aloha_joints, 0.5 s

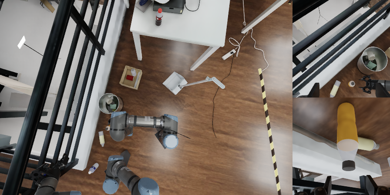R joints -39 -176 -102 53 115 156, 400 184 253, 7 76 -64, -100 9 0, 57. L joints -44 -53 -110 -87 69 42, 374 338 976, 49 0 -87, 0 -100 0, 88. Camera 302 -260 1837, 8 -6 -99, -58 -82 0
[-0.760, -0.921, -1.912, -1.511, 1.204, 0.733, 1.00, -0.682, -3.076, -1.773, 0.918, 2.013, 2.724, 0.65]

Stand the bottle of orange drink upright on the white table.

[-0.760, -0.921, -1.912, -1.511, 1.204, 0.733, 1.00, -0.647, -3.118, -1.698, 0.896, 1.987, 2.753, 0.65]
